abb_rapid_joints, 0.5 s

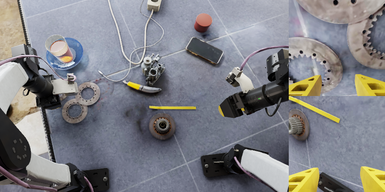R joints -20 74 51 -78 -26 -37, 170 -246 111, 0 47 -89, 25 -86 -45, 49. L joints 14 104 65 -52 -1 94, 301 334 25, -1 0 -100, -99 -17 1, 40. Camera 59 34 694, 30 -4 -95, -12 -99 0
T_ROB_R: MoveAbsJ [-20.0,74.1,51.3,-77.8,-25.8,-37.3], vmax, fine, tool0;
T_ROB_R: g_MoveTo 49.3;
T_ROB_L: MoveAbsJ [13.7,104.2,65.2,-51.8,-0.5,93.8], vmax, fine, tool0;
T_ROB_L: g_MoveTo 39.8;

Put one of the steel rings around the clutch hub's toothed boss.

T_ROB_R: g_MoveTo 48.6;
T_ROB_L: MoveAbsJ [13.7,105.7,63.2,-47.2,0.0,93.9], vmax, fine, tool0;
